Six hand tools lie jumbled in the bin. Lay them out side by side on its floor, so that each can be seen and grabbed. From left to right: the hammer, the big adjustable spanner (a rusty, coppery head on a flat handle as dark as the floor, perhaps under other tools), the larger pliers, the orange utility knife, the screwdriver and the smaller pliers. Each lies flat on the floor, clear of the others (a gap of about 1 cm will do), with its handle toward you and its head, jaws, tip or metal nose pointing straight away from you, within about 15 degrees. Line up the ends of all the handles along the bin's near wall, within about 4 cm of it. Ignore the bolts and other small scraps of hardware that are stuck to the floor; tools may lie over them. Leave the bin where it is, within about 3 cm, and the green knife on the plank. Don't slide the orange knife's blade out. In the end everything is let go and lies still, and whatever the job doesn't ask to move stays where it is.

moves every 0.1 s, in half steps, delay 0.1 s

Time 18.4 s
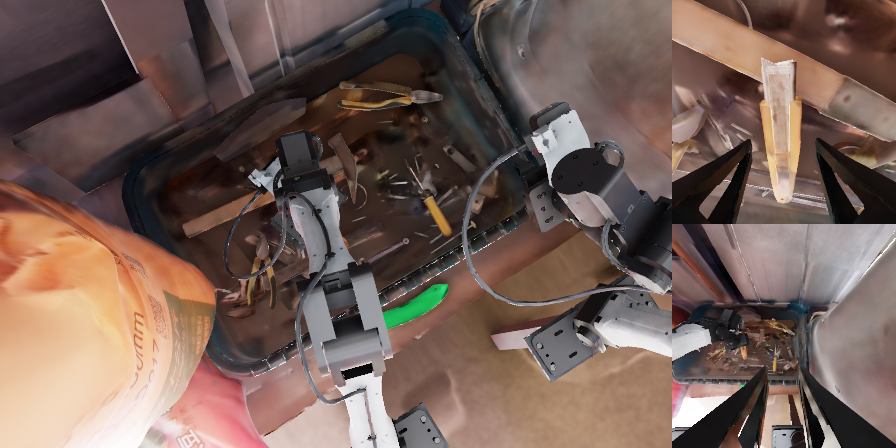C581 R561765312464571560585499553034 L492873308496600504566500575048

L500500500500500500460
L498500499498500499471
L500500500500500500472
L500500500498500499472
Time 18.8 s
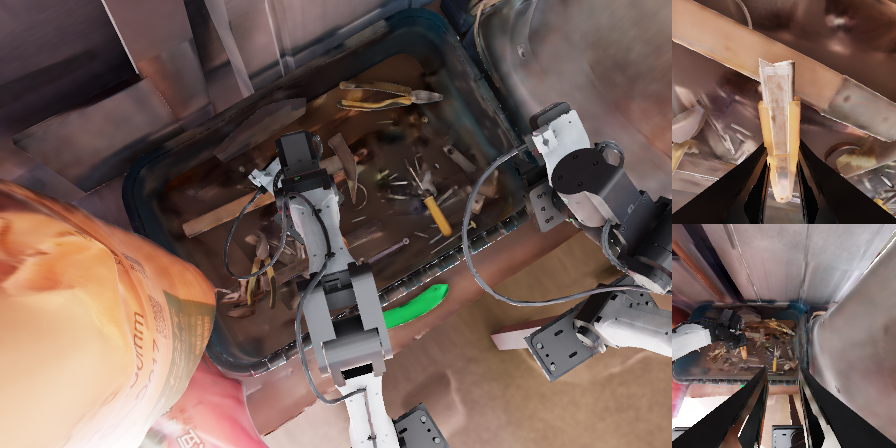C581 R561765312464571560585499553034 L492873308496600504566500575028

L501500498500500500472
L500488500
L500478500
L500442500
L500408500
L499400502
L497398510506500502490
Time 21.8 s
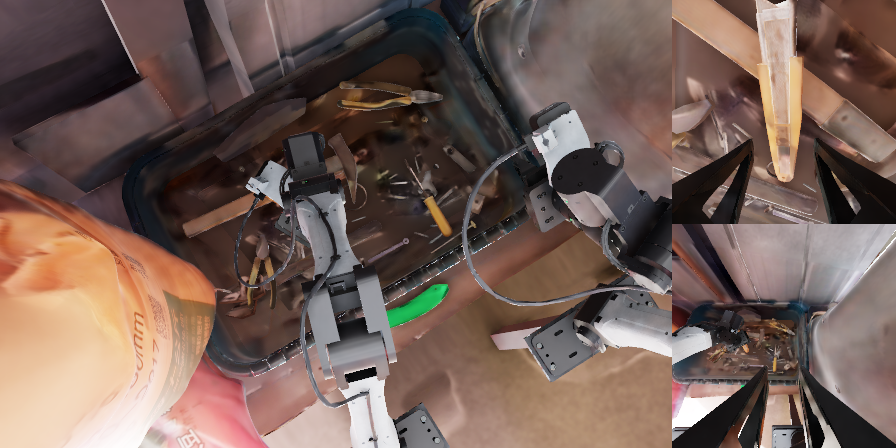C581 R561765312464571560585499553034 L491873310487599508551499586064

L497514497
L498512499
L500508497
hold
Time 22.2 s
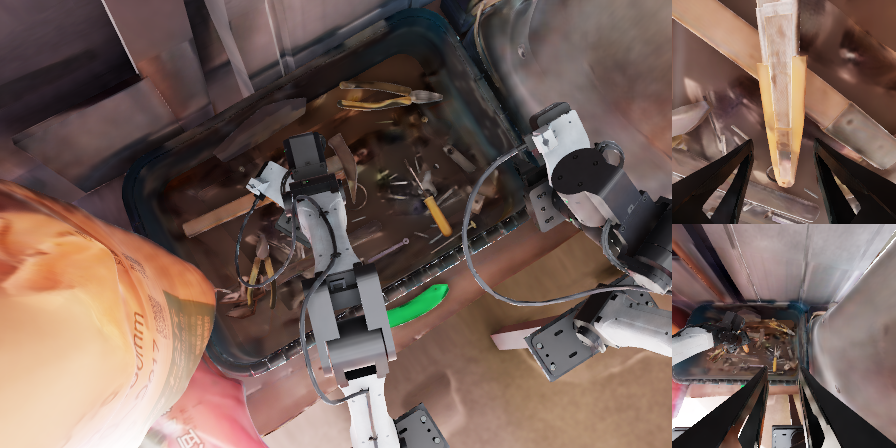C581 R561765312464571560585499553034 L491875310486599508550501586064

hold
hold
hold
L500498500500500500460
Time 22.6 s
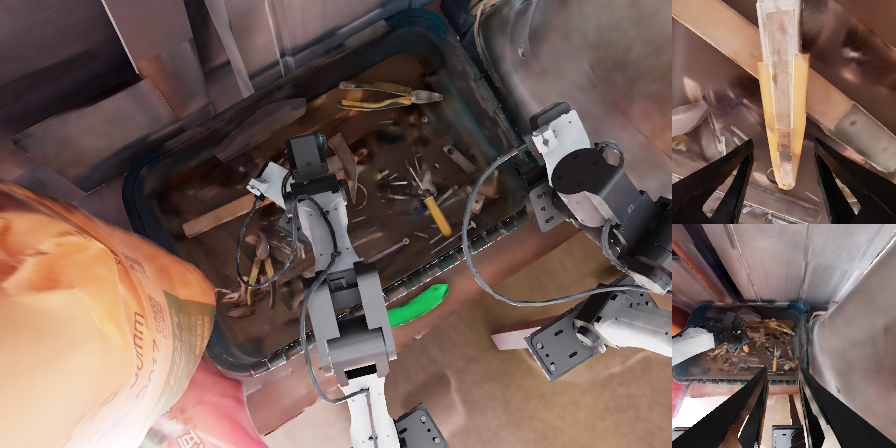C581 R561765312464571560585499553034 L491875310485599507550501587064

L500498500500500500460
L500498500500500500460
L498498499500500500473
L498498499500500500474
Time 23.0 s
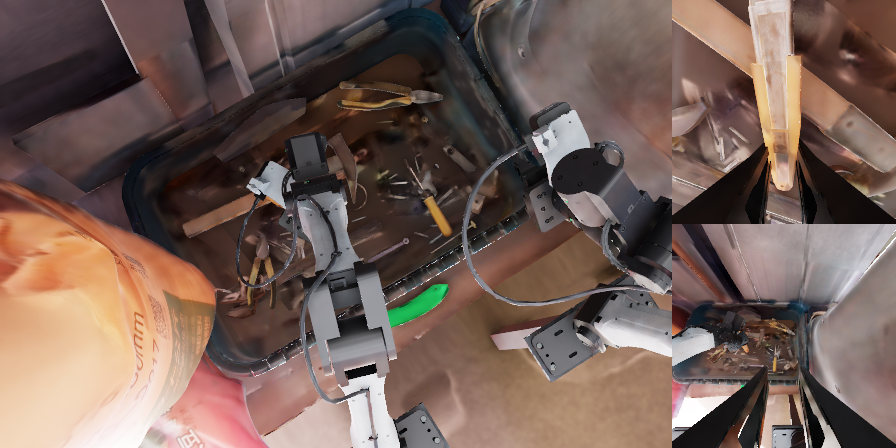C581 R561765312464571560585499553034 L491875310485599508550500586027

L498498499500500500474
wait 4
L500486500
L500476500
L500438500
L500402503
L525390507503510497490
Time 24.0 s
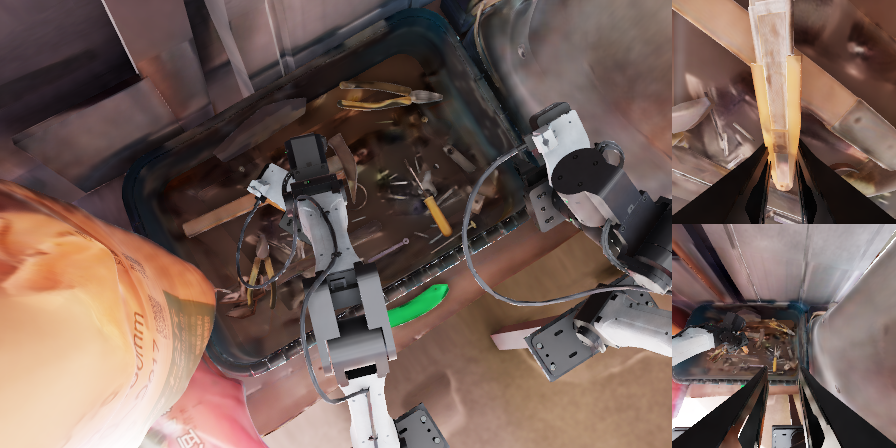C581 R561765312464571560585499553034 L491873308486599504550504586027

L548390513505520497490
L601424505502538491490
L646456495493552487490
L670476491491560482490
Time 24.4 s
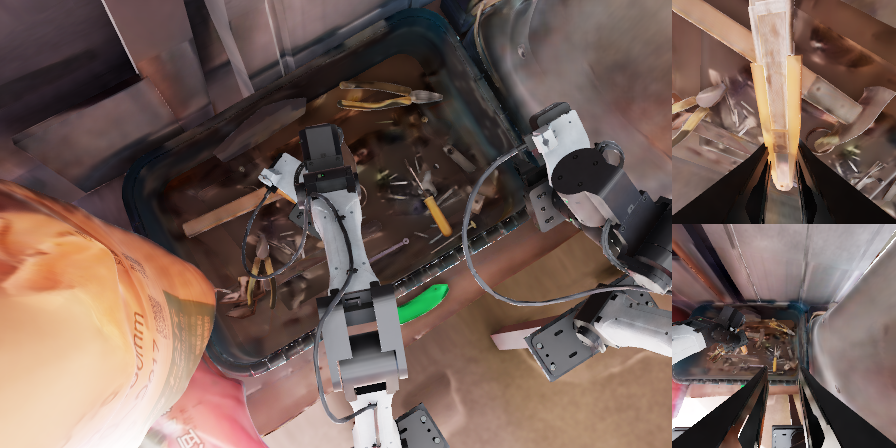C581 R561765312464571560585499553034 L502861310488599506562503579027

L678482484488562480490
L652498484488554483490
L627512487490546484490
L578540496494530488490
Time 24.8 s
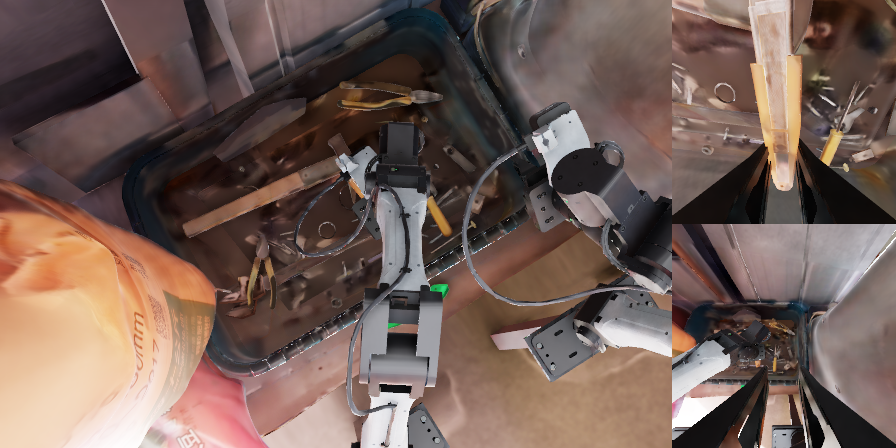C581 R561765312464571560585499553034 L528862307495600502583503556027

L543568501495518491490
L516570505498508493490
L511562506501504493490
L511536509503502493490
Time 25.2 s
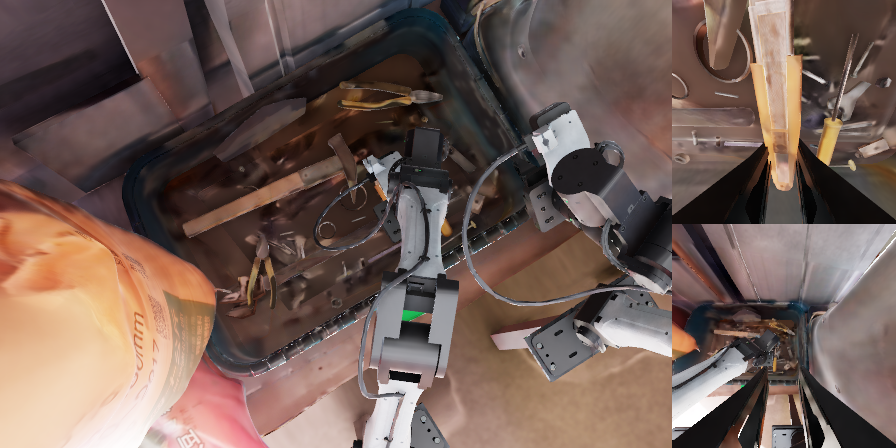C581 R561765312464571560585499553034 L532871305497600498587504550027

L510520513505502494490
L510510513505502494490
L509510508502502494490
L507510503
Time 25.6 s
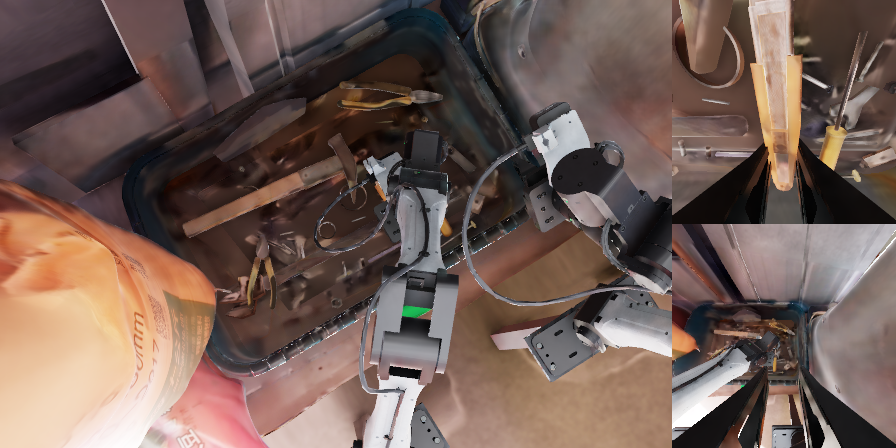C581 R561765312464571560585499553034 L532873307497600501587502550027

L507510501
L508510499
L508510499
L507508498
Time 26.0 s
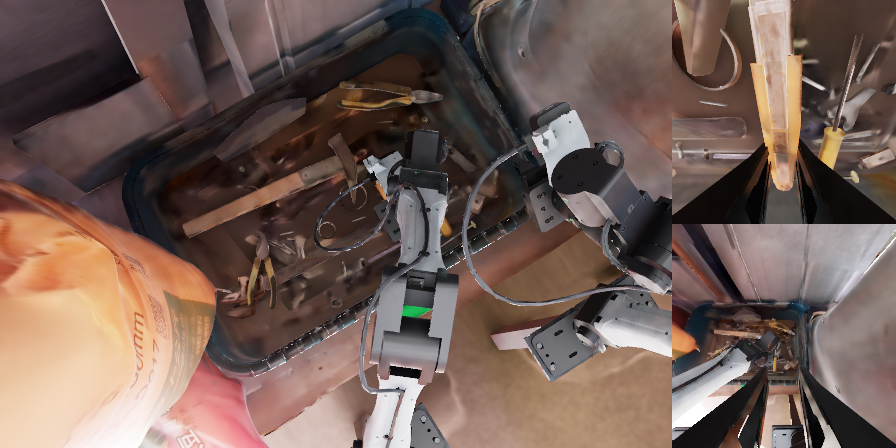C581 R561765312464571560585499553034 L533873307498600501587501550027

L506504499
hold
hold
hold
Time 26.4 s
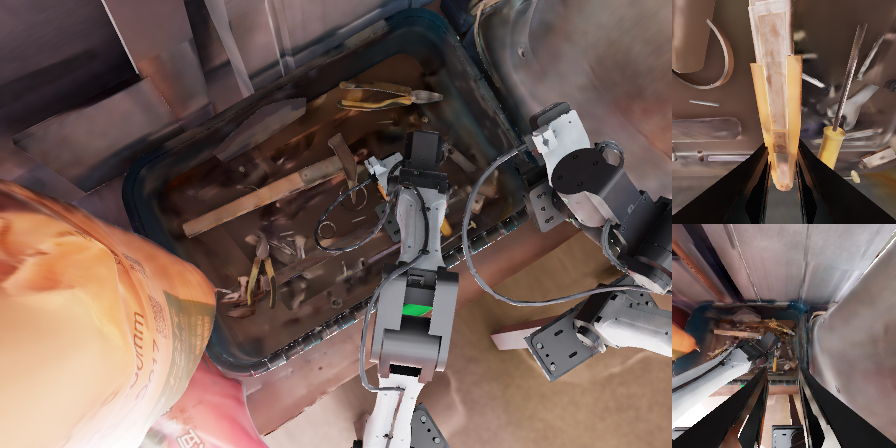C581 R561765312464571560585499553034 L533874307500600500587500549027

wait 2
L499506502
L499512502
L497510500500500500518
L497506500500500500518
L497502500500500500516
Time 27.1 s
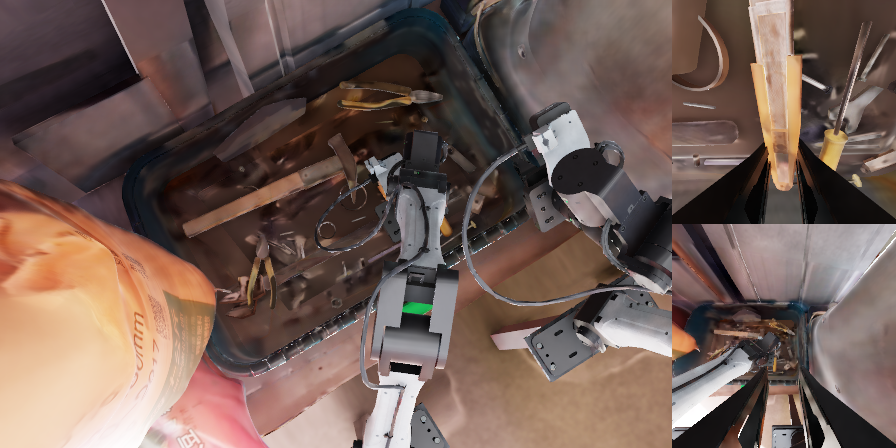C581 R561765312464571560585499553034 L533875307500600500587500549044

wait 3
L498490499
L500478497
L500434497
L498390499
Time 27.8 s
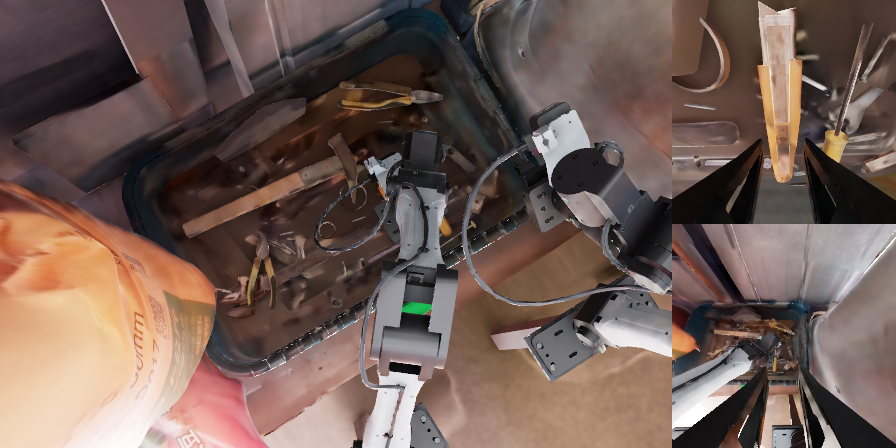C581 R561765312464571560585499553034 L533875306500600499587501549044

L473364496500506500500
L445352494503512497500
L396390473494524495507
L363432451485534493507
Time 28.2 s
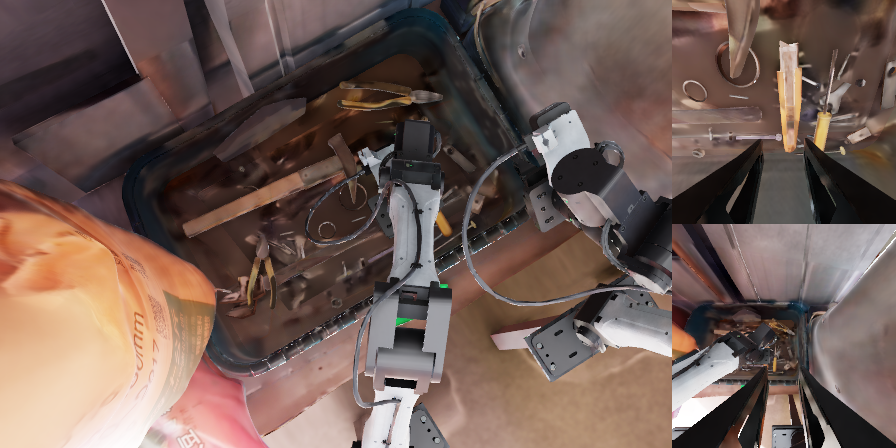C581 R561765312464571560585499553034 L526858307501600500589499546047

L347464438479542494509
L347472438479550494505
L352474445482556493508
L353476450482558493505
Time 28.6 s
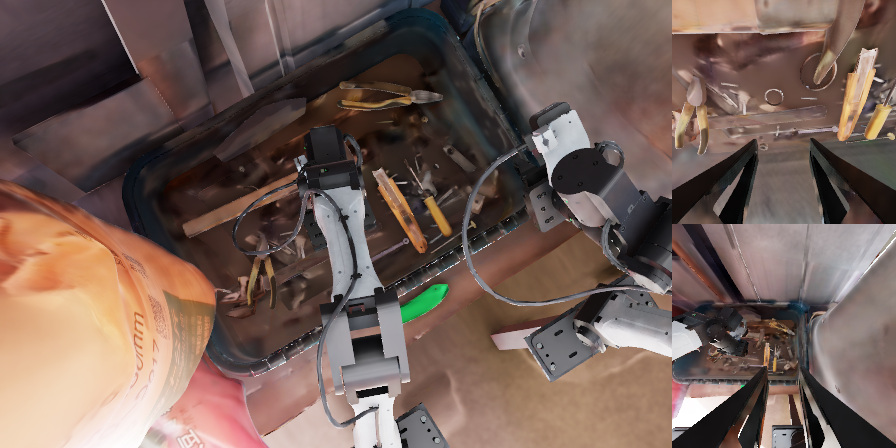C581 R561765312464571560585499553034 L498855298504599490594499533057

L355486450480558496507
L362492445477556497500
L406508455480546499500
L444524468486536499500
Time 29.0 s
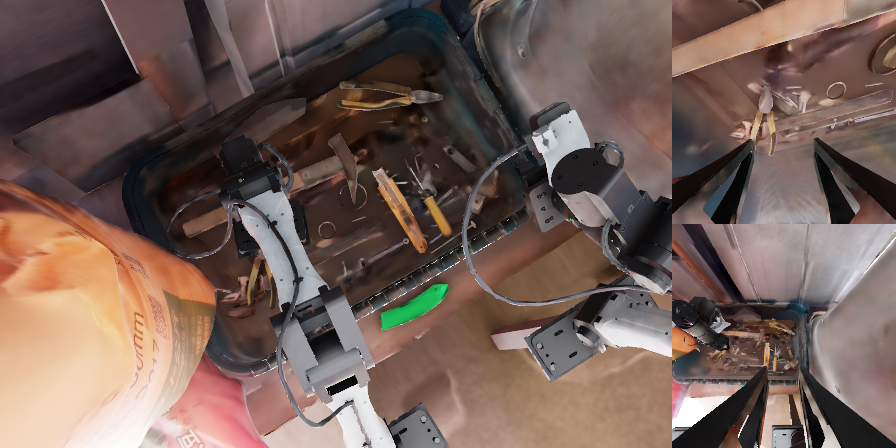C581 R561765312464571560585499553034 L474856292504598482599499514064

L479528481488524498500
L498530493493516499500
L500520497496510502500
L501510498497506503500
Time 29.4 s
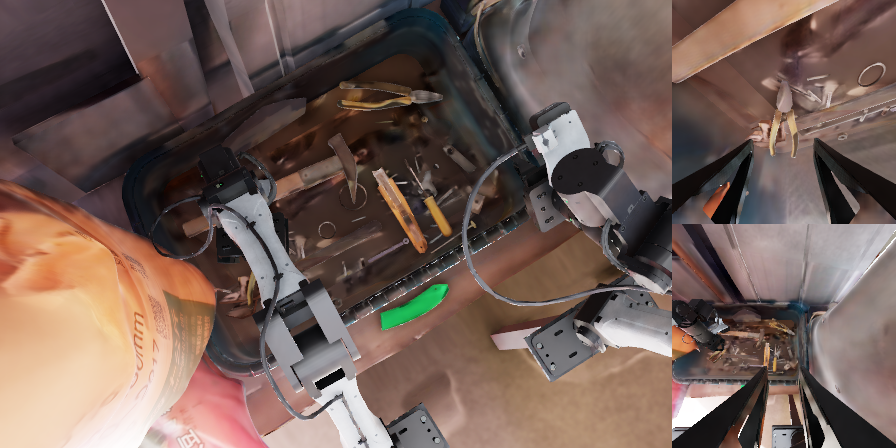C581 R561765312464571560585499553034 L472860289503597478600498505064

hold
hold
hold
L503500497
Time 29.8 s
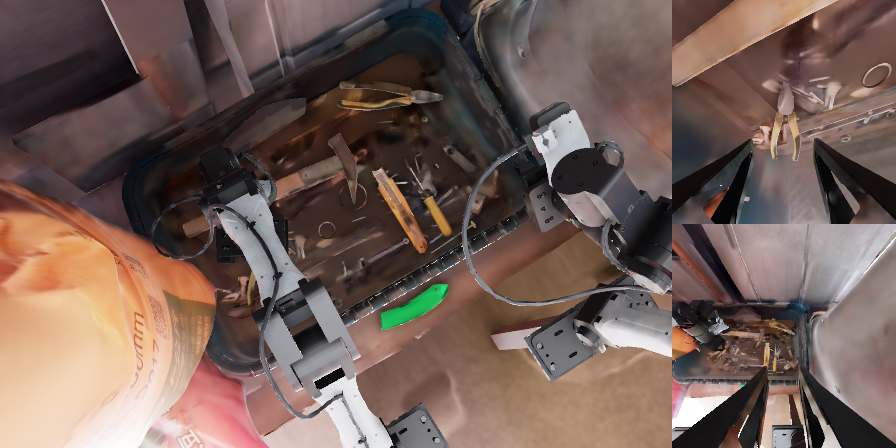C581 R561765312464571560585499553034 L471861289502598478600499504064

L504500498
L503498497
hold
hold
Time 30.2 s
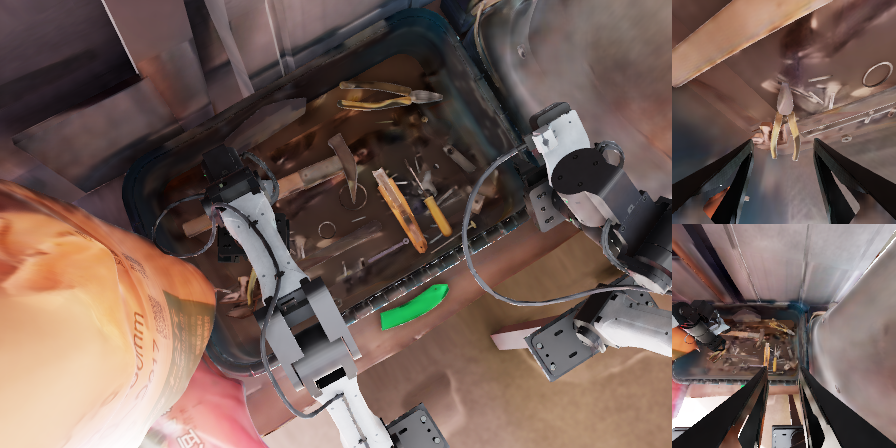C581 R561765312464571560585499553034 L472861289501597477600500503064

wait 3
L503508497
L504518498500500497500
L504546498501502498500
L502570504
L501576508
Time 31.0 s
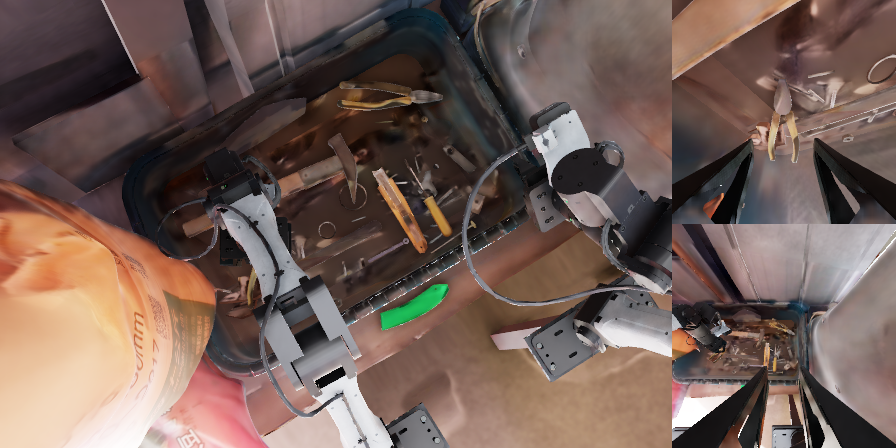C581 R561765312464571560585499553034 L473865287502597475600498502064

L497568516507502501500
L494542521509502502500
L492524522510500503500
L494520521509500502500
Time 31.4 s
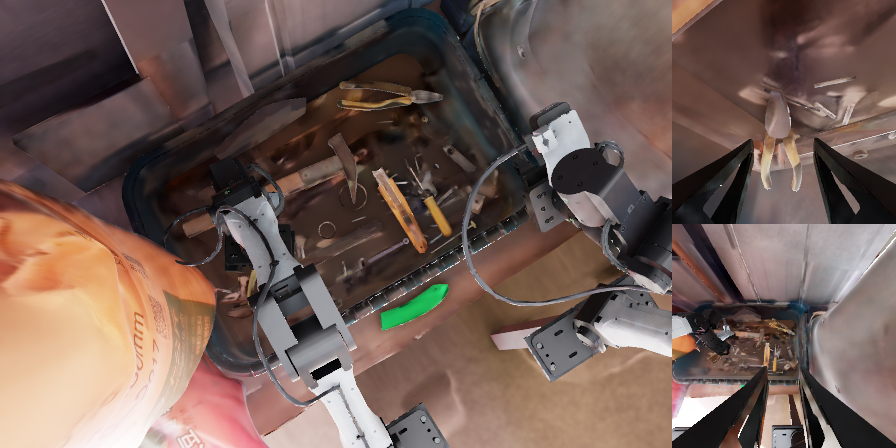C581 R561765312464571560585499553034 L473872287502597475600498502064

L497518513507500501500
L498516512
L501514508
L502510504
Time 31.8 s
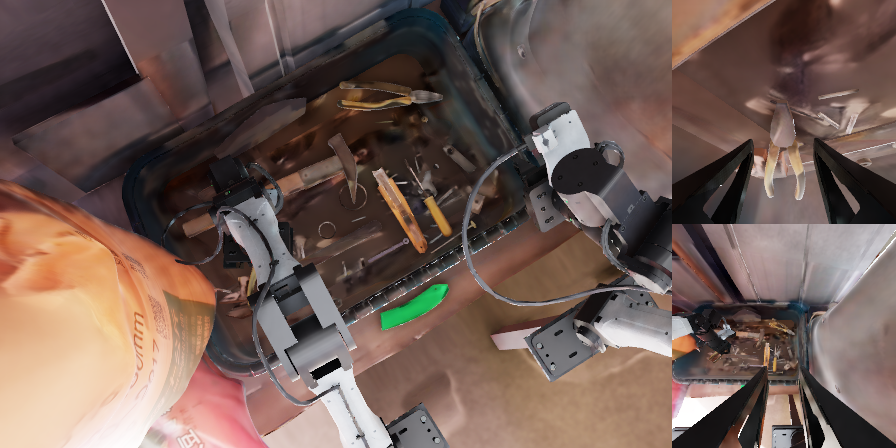C581 R561765312464571560585499553034 L472873288501597477600499501064

L502508504
L502506504
L502504504
hold
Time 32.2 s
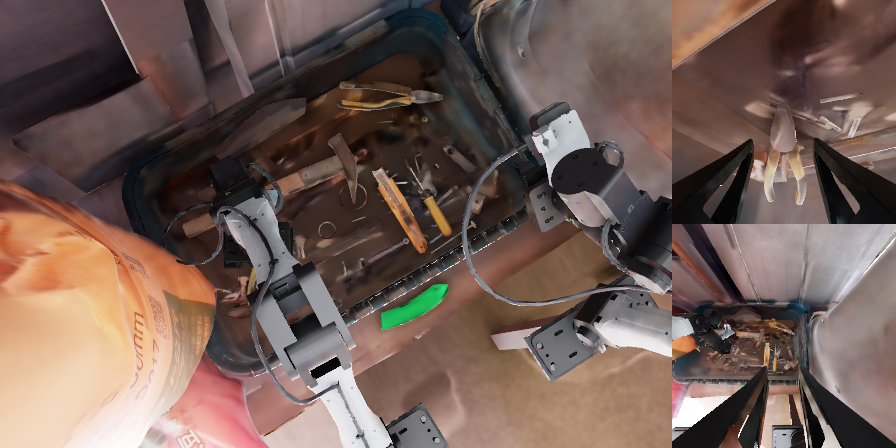C581 R561765312464571560585499553034 L472875289501597477600499501064

hold
hold
hold
L500500500500500500460
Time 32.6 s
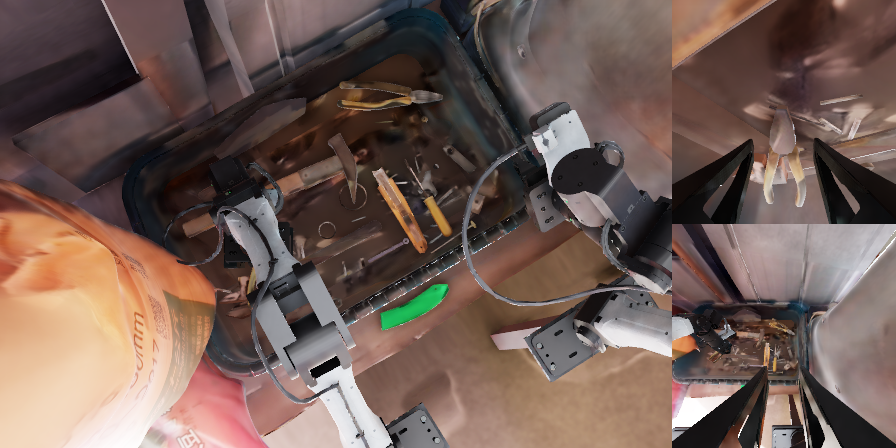C581 R561765312464571560585499553034 L472875289502597478600499501064

L500500500500500500460
L499500502500500500460
L499498502499500502469
L499498502499500502469
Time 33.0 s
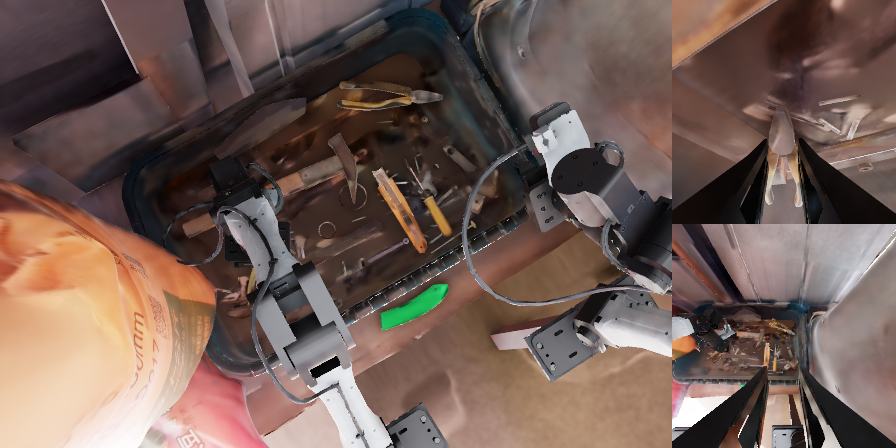C581 R561765312464571560585499553034 L472875289502598478600498501032

L497500500499500502469
L499498502
L499498502
hold
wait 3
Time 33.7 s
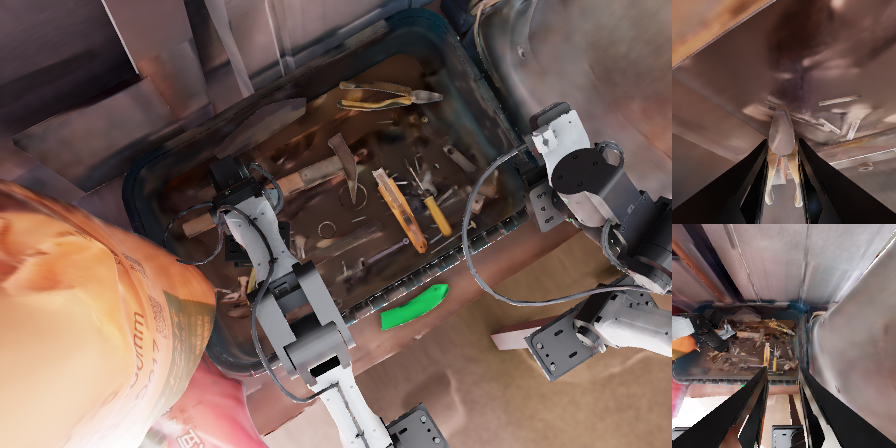C581 R561765312464571560585499553034 L472875289502597477600498501032

L500486500
L499474502
L502436501
L502398501
L527392511504492501490
L552394522509488502490
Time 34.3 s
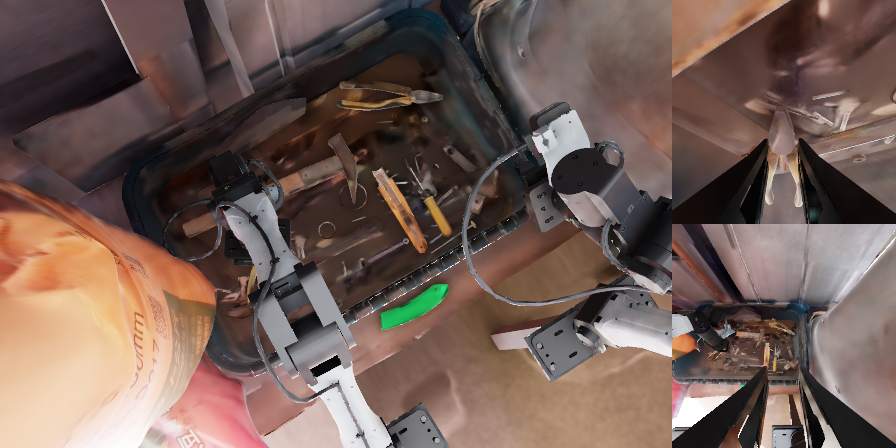C581 R561765312464571560585499553034 L473869290502597476600498501032

L598418541512478502490
L634444554514470501490
L653462565517462501490
L657466570519456502490
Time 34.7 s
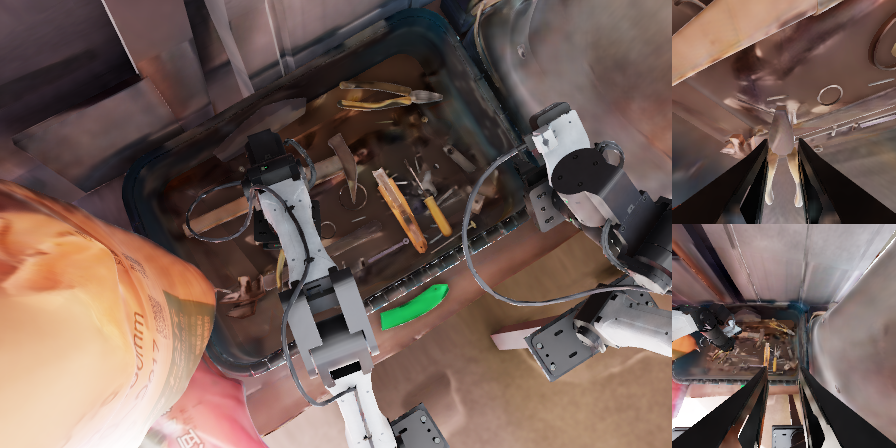C581 R561765312464571560585499553034 L492863298502598479600500507032

L650466572522452502490
L645464579523450503490
L644466586525448505490
L646474587523448503490
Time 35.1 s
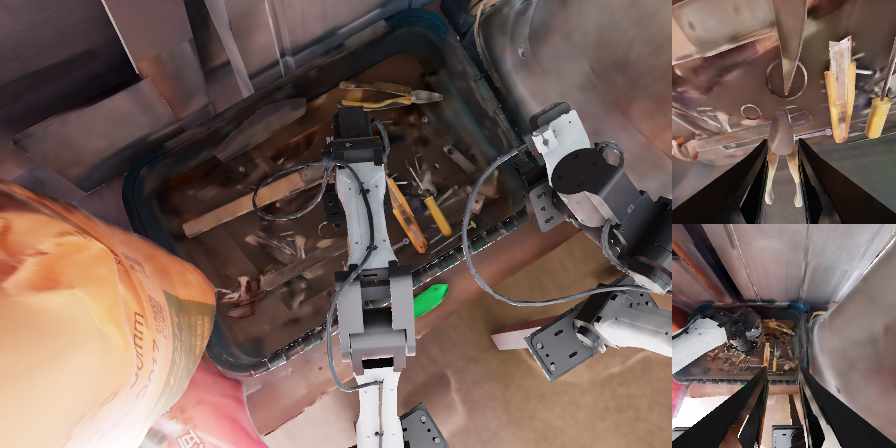C581 R561765312464571560585499553034 L518860309502599488597501522032

L648490581519448502490
L646498574513450503490
L626510563510452503490
L609520552510456503490
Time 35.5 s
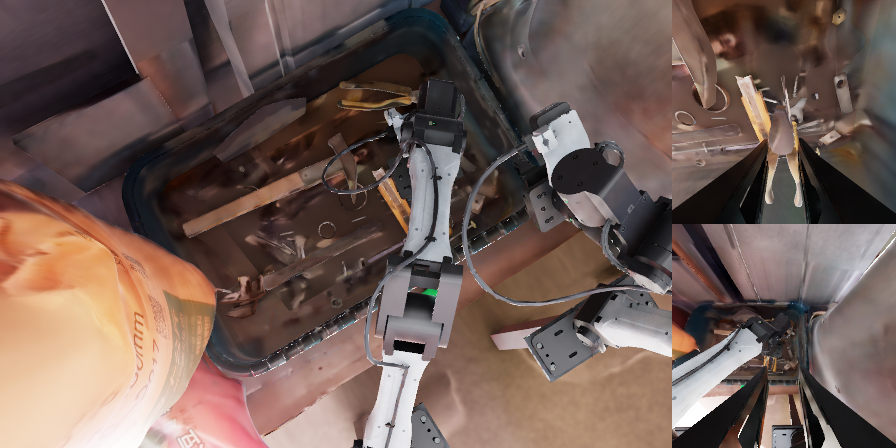C581 R561765312464571560585499553034 L544860323501600498592500539032

L560544528505464504490
L523564513500474503490
L495562509502480504490
L485552516506486502490
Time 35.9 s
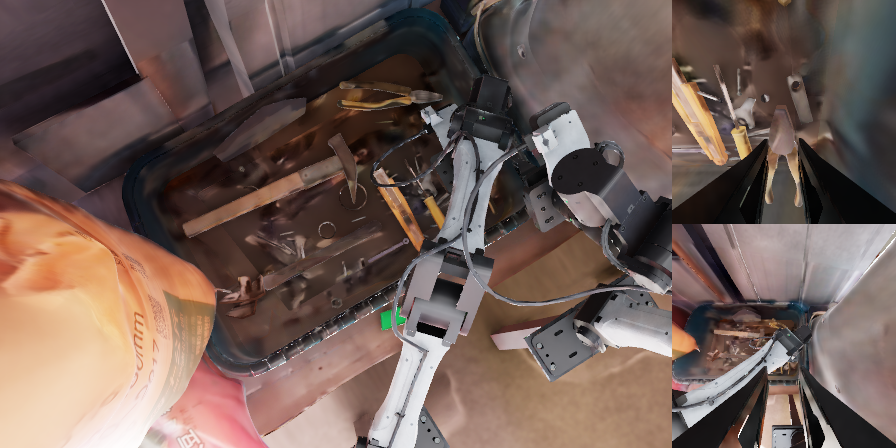C581 R561765312464571560585499553034 L555870324500600497587501549032

L485530516507490501490
L486516517507494501490
L486506514507494501490
L484504510504494501490
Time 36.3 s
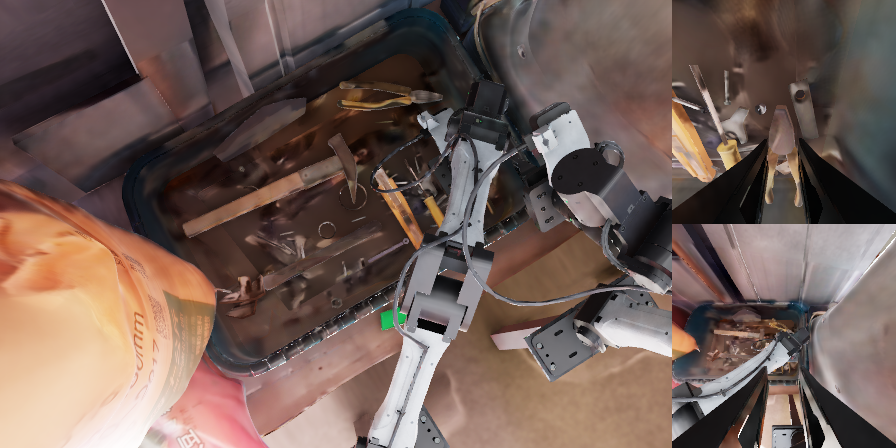C581 R561765312464571560585499553034 L555874325501600498586500550032

L484504507503494503490
L484500507503496503490
L484500507503496503490
L485500506
L485500506
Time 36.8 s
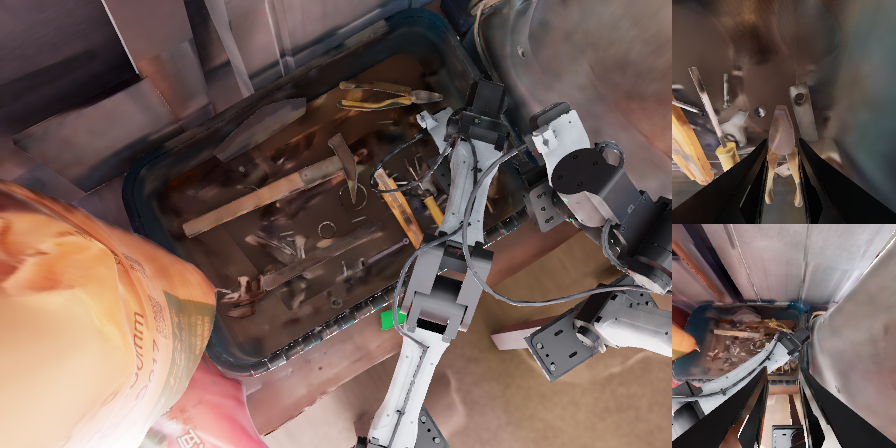C581 R561765312464571560585499553034 L554874325501600499586500551032

L489500504
L496496505
L500496503
L503496500
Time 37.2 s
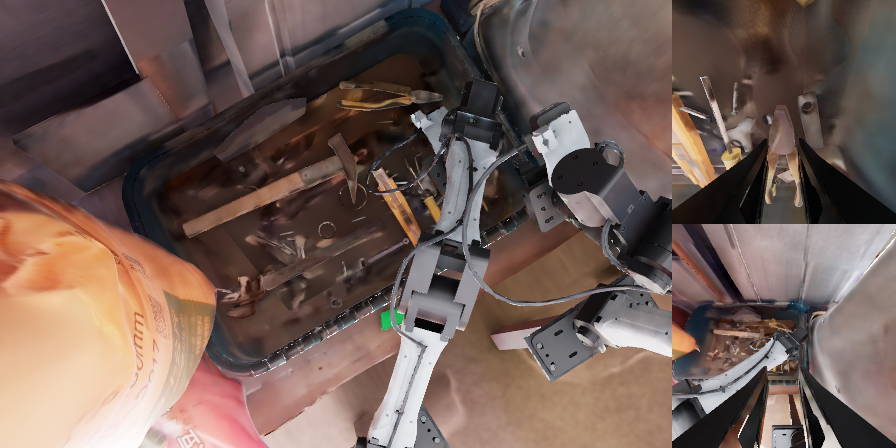C581 R561765312464571560585499553034 L552875326500600499585501552032

L503496500
L503494500
L504494501
L502494501
L502494501
L502494501
L502494501
L502500501
L502506501
L502506501501500498518
L502506501501500498518
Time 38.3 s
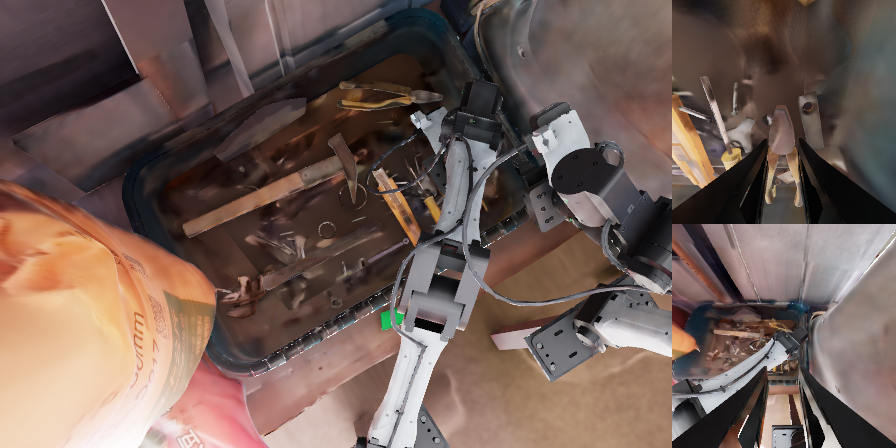C581 R561765312464571560585499553034 L552875326500600500585501552032

L500504500501500498517
hold
hold
hold
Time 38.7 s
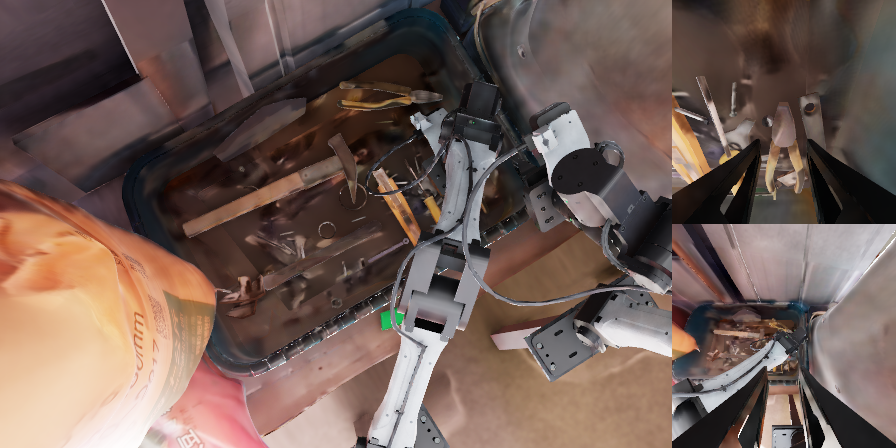C581 R561765312464571560585499553034 L552876326499600499585501552049

L503488503
L502478501
L502438501
L502398501
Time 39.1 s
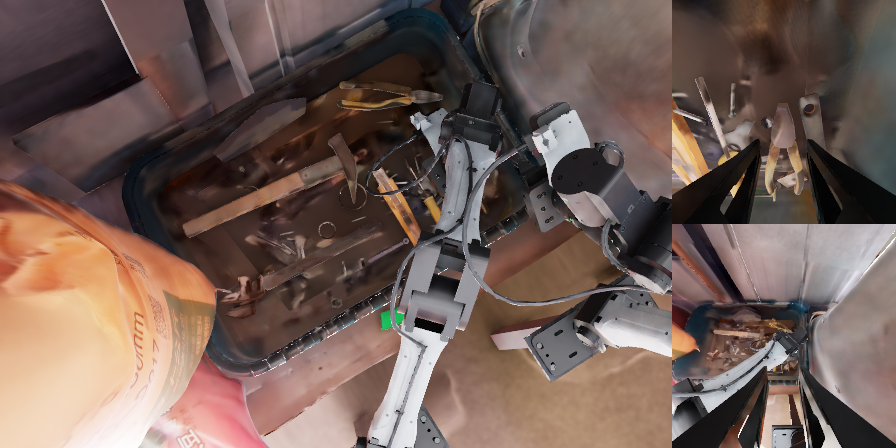C581 R561765312464571560585499553034 L552876325499600499585501552049

L483372492504488501500
L464362481506478502500
L421402449507454508500
L379450427506434512500
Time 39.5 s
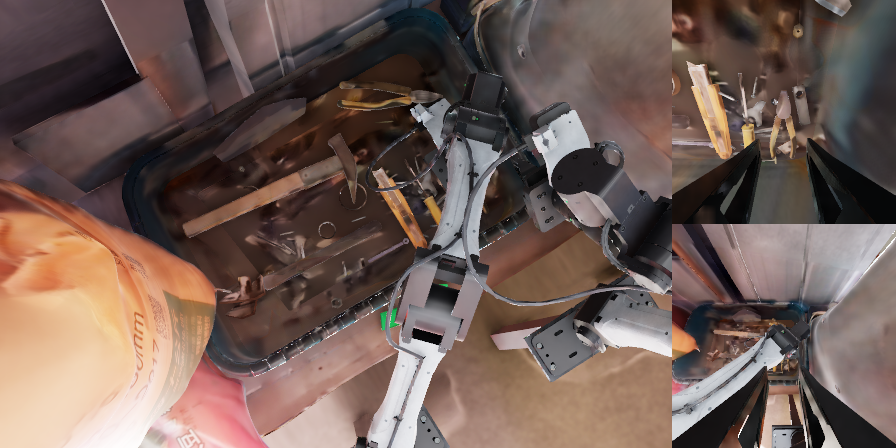C581 R561765312464571560585499553034 L550856324500600505581497559049

L353492415505418517500
L349502432512410520500
L356500445518408522506
L359494448520410524506
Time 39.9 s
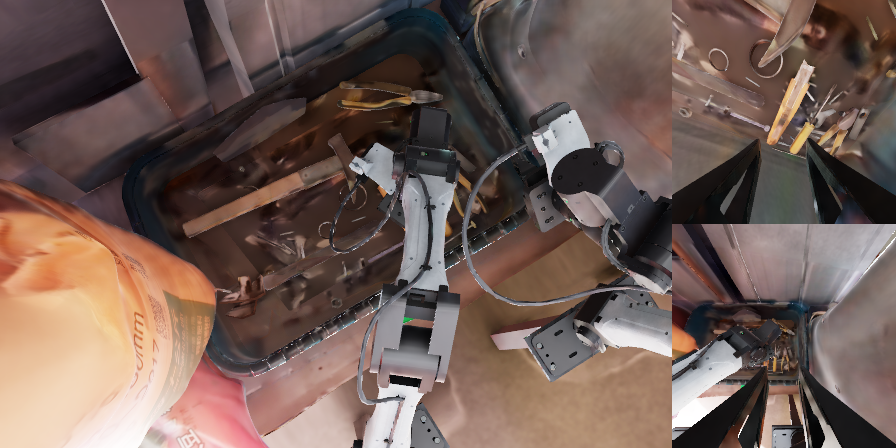C581 R561765312464571560585499553034 L526856307490600500549505587052

L359492445517410527505
L356492440513408528500
L354494433507408529500
L353496427505410529500
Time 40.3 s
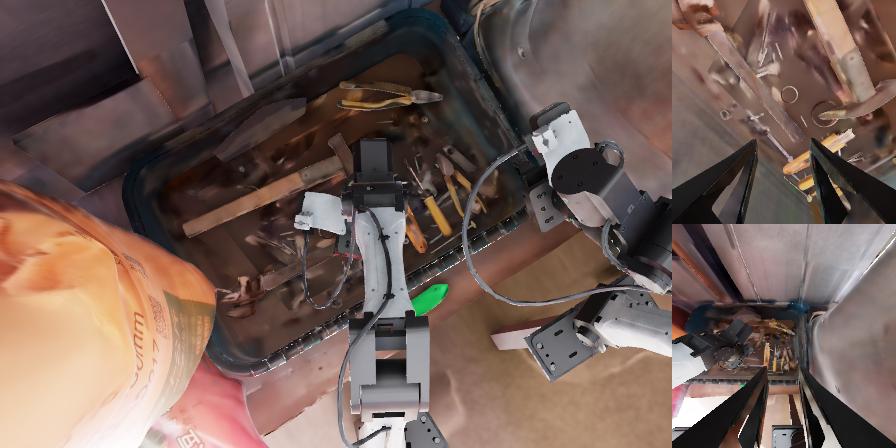C581 R561765312464571560585499553035 L505856297479598498504503600056

L363496428500416528500
L375496429497422526500
L414514451496446520500
L448532463494466513500
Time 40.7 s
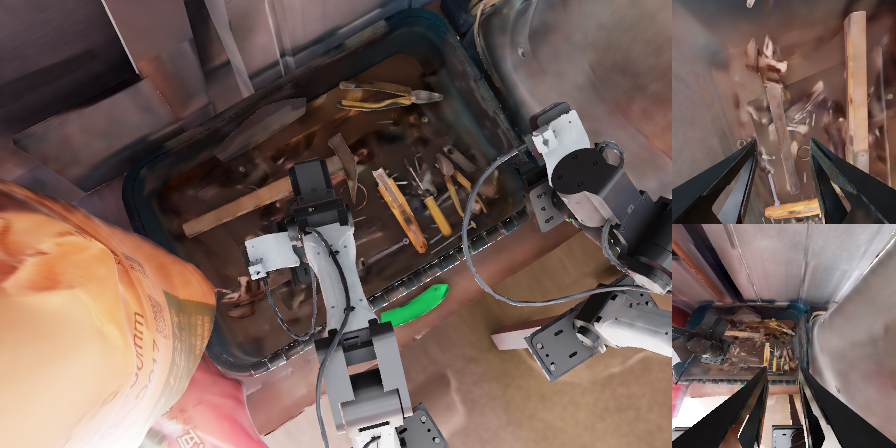C581 R561765312464571560585499553035 L484856288471595489462500593056

L476542476492484509500
L490544487493492505500
L493536489492496504500
L495526491492498504500
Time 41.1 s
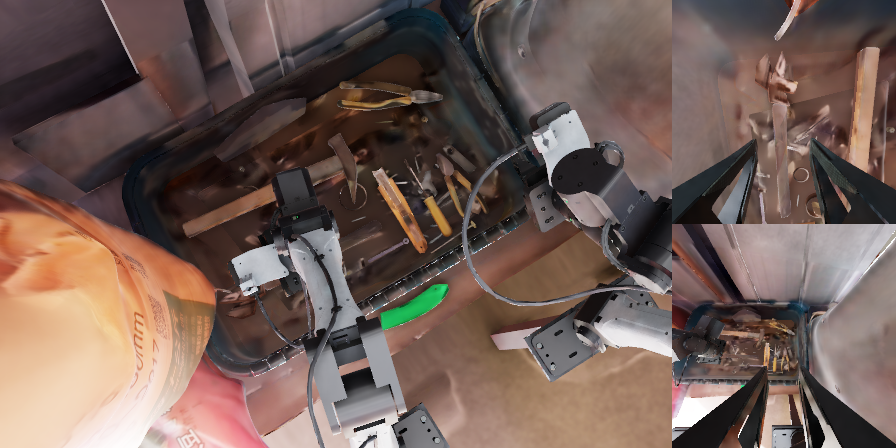C581 R561765312464571560585499553035 L482859286470595487456498590056

L496520492492500504500
L496518489490500502500
L496518486490500502500
L497518485490500502500
